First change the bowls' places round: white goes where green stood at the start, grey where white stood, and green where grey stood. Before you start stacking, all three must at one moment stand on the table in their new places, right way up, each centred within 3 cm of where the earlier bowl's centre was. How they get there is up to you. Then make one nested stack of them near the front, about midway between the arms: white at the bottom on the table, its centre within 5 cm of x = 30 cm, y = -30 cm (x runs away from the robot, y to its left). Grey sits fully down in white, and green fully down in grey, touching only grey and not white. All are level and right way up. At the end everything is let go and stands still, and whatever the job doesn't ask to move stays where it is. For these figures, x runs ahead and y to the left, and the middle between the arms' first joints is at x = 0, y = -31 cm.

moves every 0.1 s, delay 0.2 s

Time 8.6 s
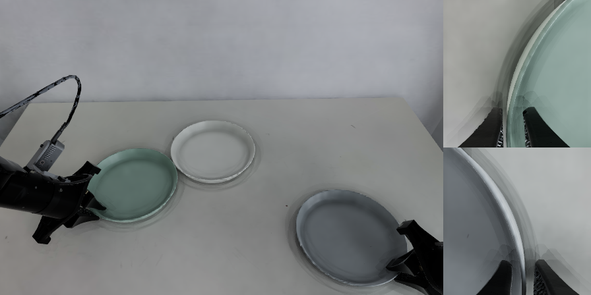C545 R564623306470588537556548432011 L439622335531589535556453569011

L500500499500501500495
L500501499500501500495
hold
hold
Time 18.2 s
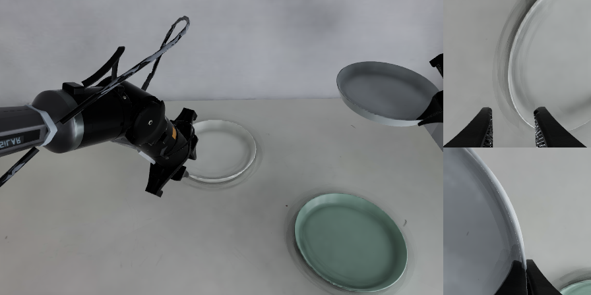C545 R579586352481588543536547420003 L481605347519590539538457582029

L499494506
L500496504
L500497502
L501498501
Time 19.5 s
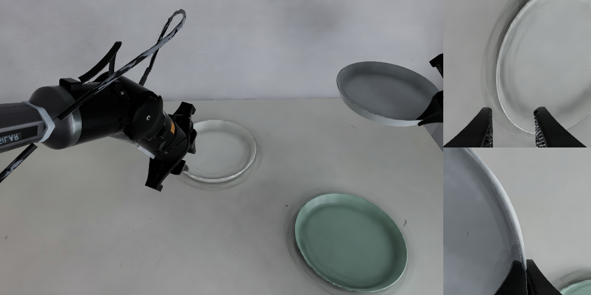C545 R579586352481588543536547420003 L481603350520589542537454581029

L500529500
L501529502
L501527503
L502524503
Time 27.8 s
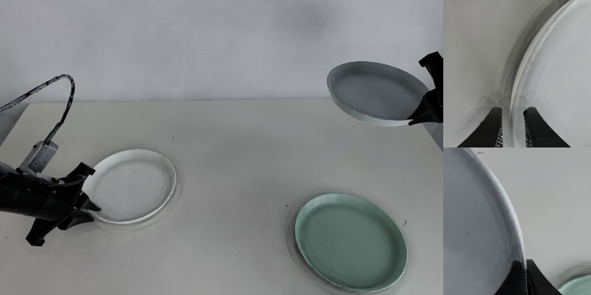C545 R574586353479588543540548421003 L438621334530588536555453569017

R461507509499491500498
R461506510500492500498
R461506509500492500498
R461506509501492500498
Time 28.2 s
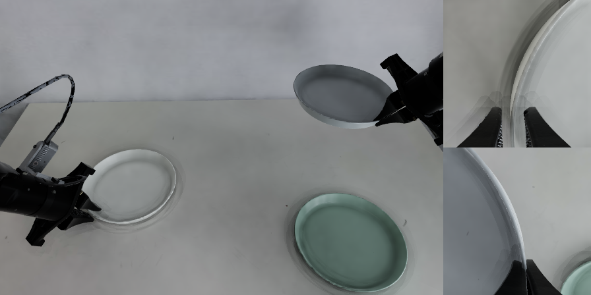C545 R561588354474588539548547426003 L438621334530588536555453569017

R462507510501491500498
R462509510501491500498
R463511510501492500498
R463513510501492500498
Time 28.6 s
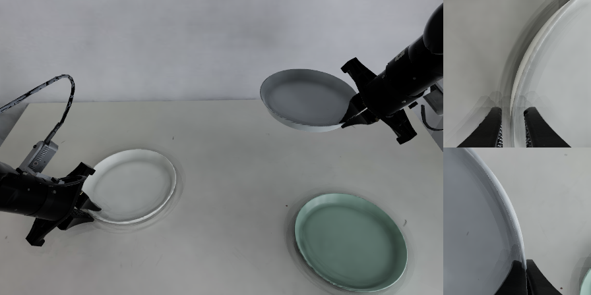C545 R548590356470588536555547431003 L438621334530588536555453569017

R463514510501492500498
R464515510501492501498
R464515510502492501498
R464515509502491501498
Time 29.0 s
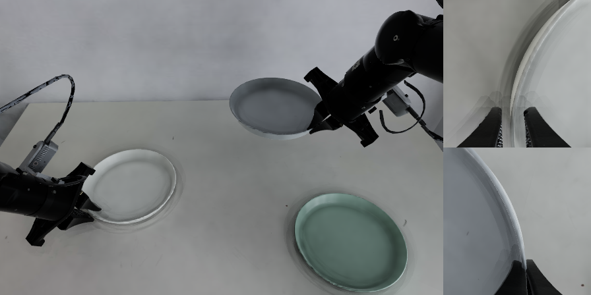C545 R536596358468589532562546436003 L438621334530588536555453569017

R464516509502491501498
R464517509502492501498
R467519509502493501498
R470521508502493501498
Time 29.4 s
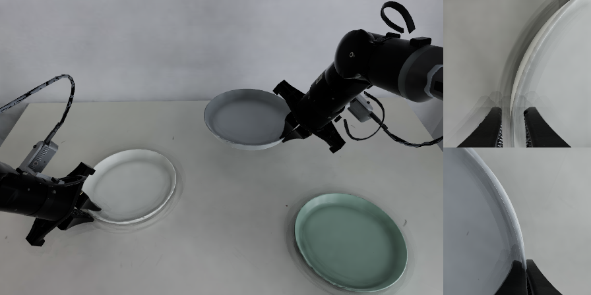C545 R524603360465589529568545442003 L438621334530588536555453569017

R480512506502495501498
R485511506503496502498
R488510506503497502498
R489511506503498502498
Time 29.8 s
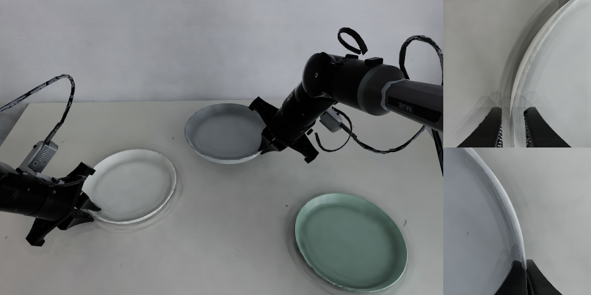C545 R516612361463589526572545446003 L438621334530588536555453569017

R491512503
R493509501
R496507500501498501498
R497506500
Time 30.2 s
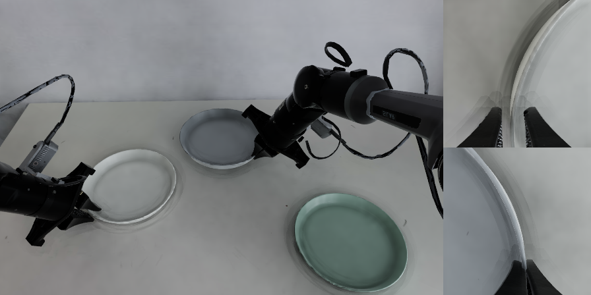C545 R513617363462589527572546448003 L438621334530588536555453569017

R498503500
R498503500
R498503500
R498504499
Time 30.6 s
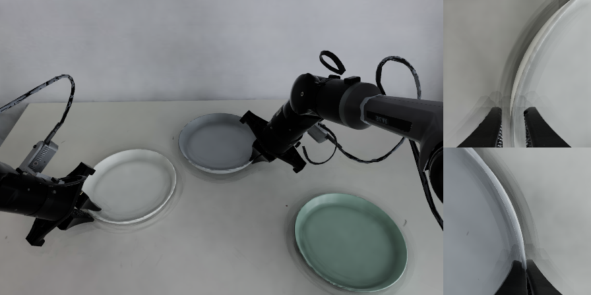C545 R513620363462589526573546449003 L438621334530588536555453569017

R499502499
hold
R499496499
R499495499
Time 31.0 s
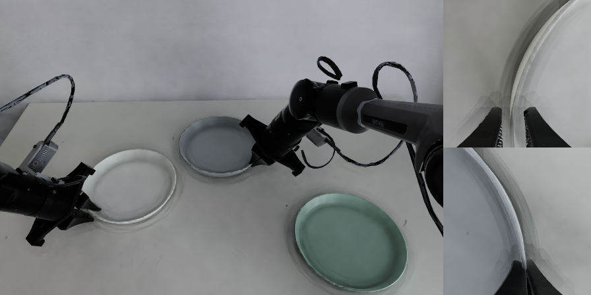C545 R513623363462589526573546449003 L438621334530588536555453569017

R499495499
R499496499
R499496499
R500496500
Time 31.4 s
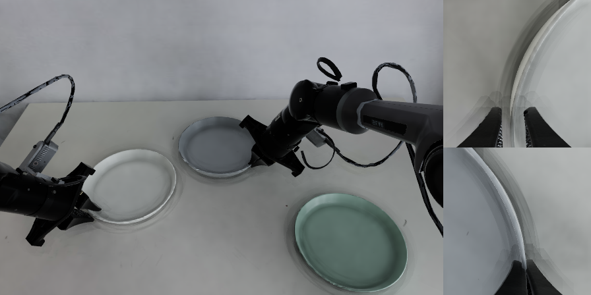C545 R512623363462588526573547449003 L438621334530588536555453569017

R500496501
R500497501
hold
hold
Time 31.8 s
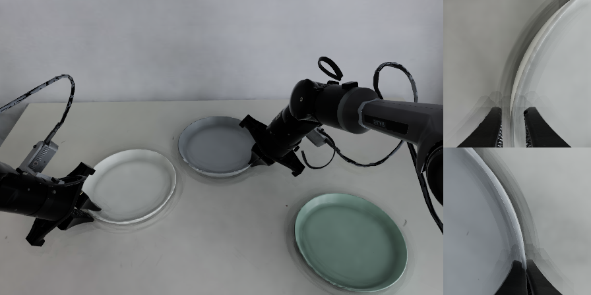C545 R512622363461588527572547450003 L438621334530588536555453569017

hold
R500499500500500500516
R500499500500500500516
R500499500500500500511
hold
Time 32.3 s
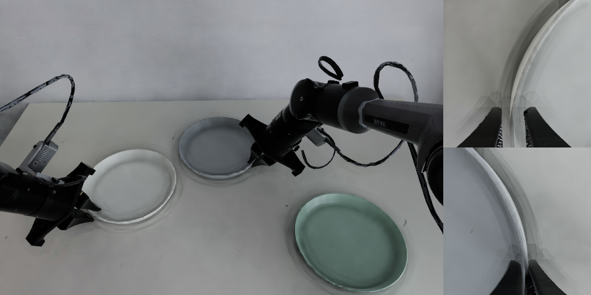C545 R512622363461588527572547450012 L438621334530588536555453569017

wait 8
L500501500
L500502500
L500502500500500500482
L500502500500500500482
L500502499499500500494
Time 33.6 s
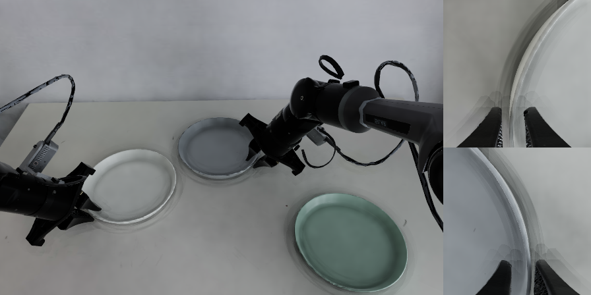C545 R512622363461588527572547450017 L438621334530588536556453569012

hold
hold
hold
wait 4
R500503500 L500493500
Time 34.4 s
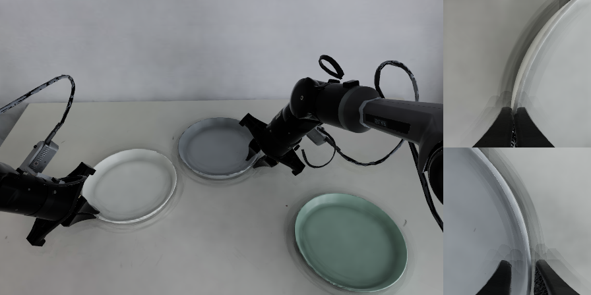C545 R512621363461588527572547450017 L438621334530588536555453569005

R500506500 L500485500
R500505500500500500483 L502474499500501501496
R500504500500500500483 L504463498502502501496
R500503501501500500495 L510455498503504500496
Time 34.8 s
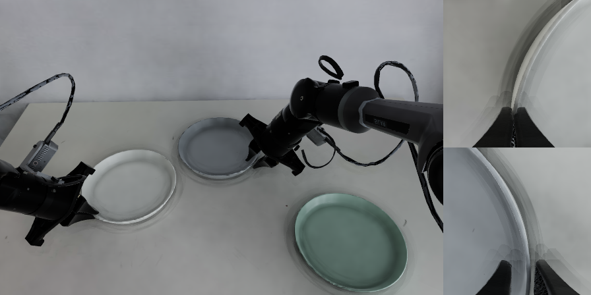C545 R512622363461588527572547450012 L438620333530589534555455570005

R500502501 L515453497504506500496
R500502501 L525461492504510500496
R500502501 L532470488504512500496
R500502500 L537481486503514499496
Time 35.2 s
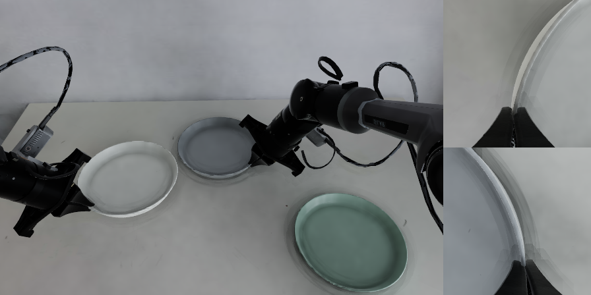C545 R512622363461588527573547450003 L440610331531590531559456568005

R500502500 L539487486504514499496
L540492486504514499496
R500502499 L540495485504514499496
R500502499 L540497485504514499496
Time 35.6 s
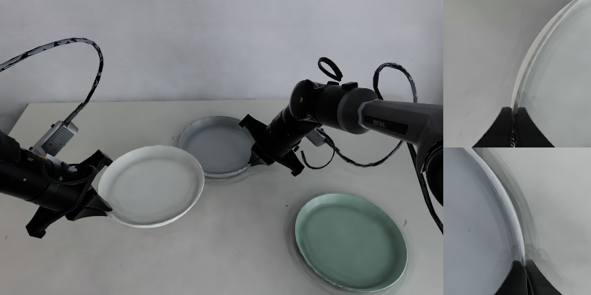C545 R512622363461588527572548450003 L451606325536590525569456558005

R500502499 L539498486504514499496
R500502499 L538503489505513499496
R501501499 L537508490505512499496
R500501499 L525506496504508499496
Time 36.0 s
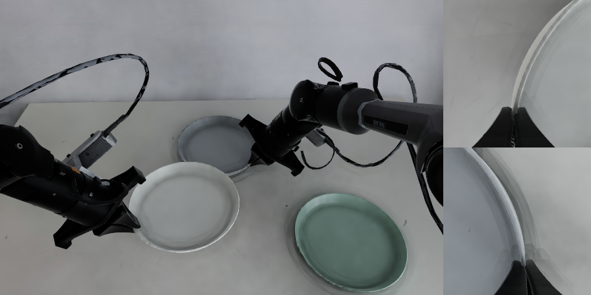C545 R512622363461588528572548450003 L462606319540590519577456547005

L519512499503505499496
L515515501503503498496
L515517501504503498496
L512515502504502498496
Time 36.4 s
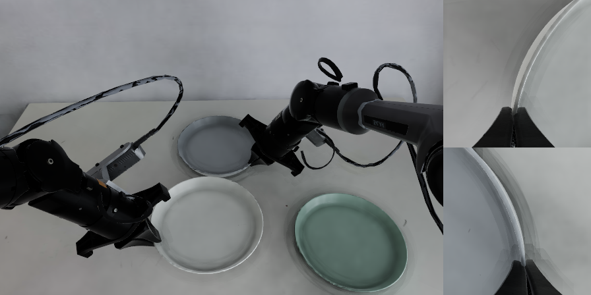C545 R512622363461588528572548450003 L471610314541590514582456537005

L509512503504501498496
L506509504503500499496
L505507504503500499496
L505505504503499499496
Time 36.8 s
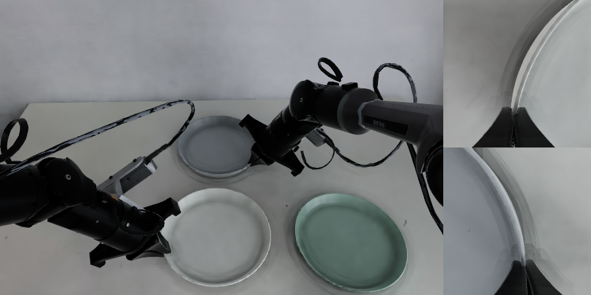C545 R512622363461588528572548450003 L474616313542590514583456534005

L504505504503500499496
L504505504503500499496
L503506503
L503504503
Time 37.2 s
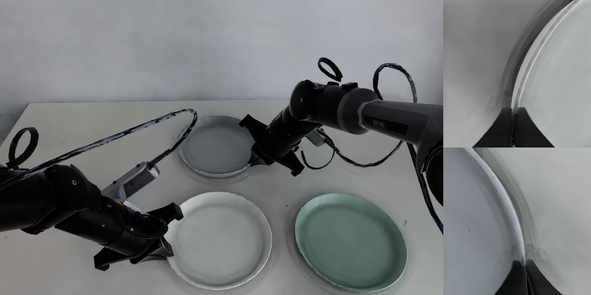C545 R512622363461588528572548450003 L475619314543589514583455534005

L503501503
L502500502
L502499502
L502499502
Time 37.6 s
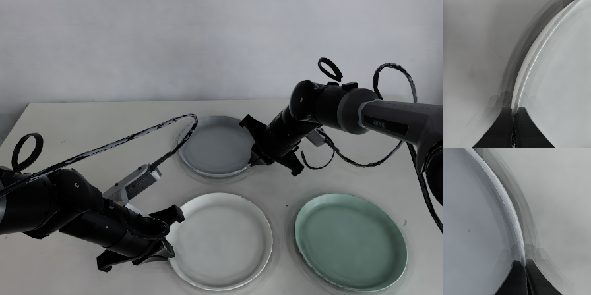C545 R512622363461588528572548450003 L475621314543589515583454533005

L502499501
hold
hold
hold
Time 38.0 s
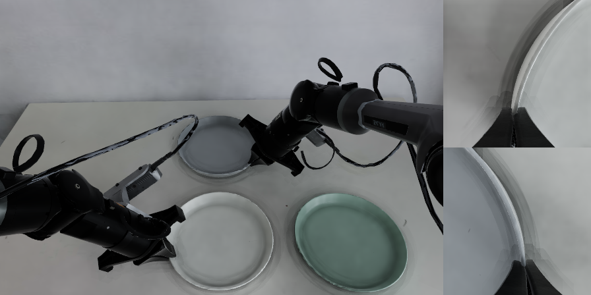C545 R512622363461588528572548450003 L475621314543589516582454533005

hold
R500493499 L500499501500500500514
R500486499 L500499500500500500514
R500475497 L500499501500500500511
R500463496
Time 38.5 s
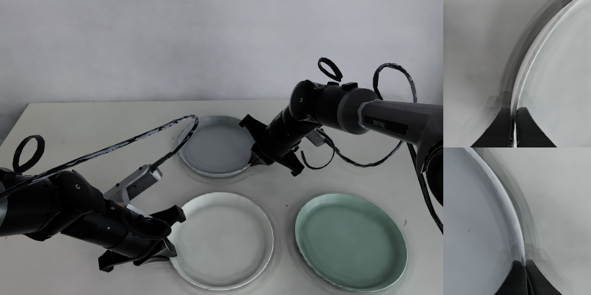C545 R512622363461588527572548450003 L475621314543589516582454533011

R499452495 L497494499
R498445495503500502498 L495489498
R498448487504499502498 L492480497
R499454480504498502498 L489473496
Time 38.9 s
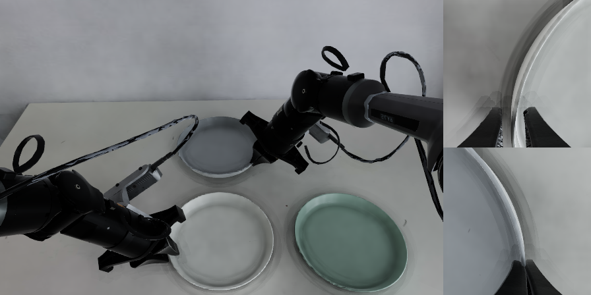C545 R513616359462590523574544449003 L475620314543589516583454533017

R499469471503497502498 L487469495500499500513
R500483466502497501498 L487466495500499500513
R500493463502496501498 L482473491500498500533
R499496466503496502498 L476481486499496500527
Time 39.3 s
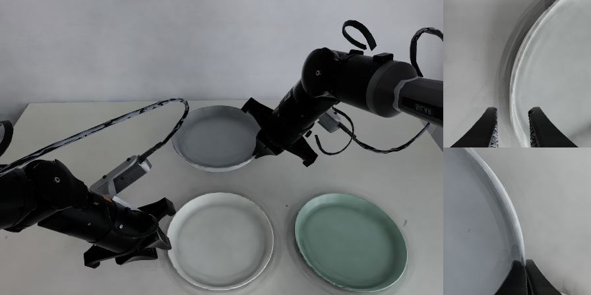C545 R513606353461589524574546451003 L473614313543589516583454533023

R498497467504497503498 L472491482499495500540
R497498468504497503498 L469499479499494500540
R497501468503497502498 L469503478499495500527
R497502468503497502498 L469503478499495500509
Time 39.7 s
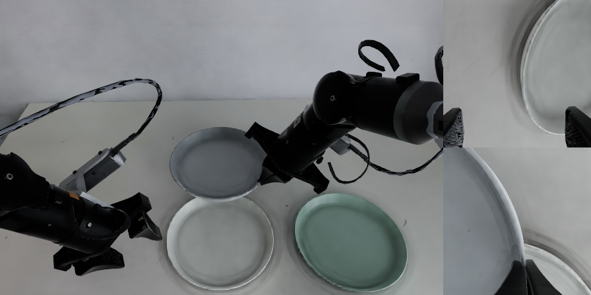C545 R514606337461590521578544455003 L465606308543589518581453536075

R497504470502497502498 L473503480498495500500
R497504475502498502498 L477503482498496499500
R496503482502498502498 L483503485498497499500
R496502487502499502498 L486503487498498499500
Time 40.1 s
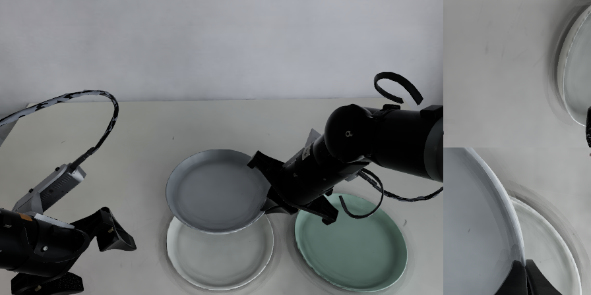C545 R514608324460589519579545459003 L455606302540589522579454540093

R497502490502499502498 L490503489497498499500
R497502492 L491504491497498498500
R497502494 L493504492497498498500
R497501498 L496504493497499498500
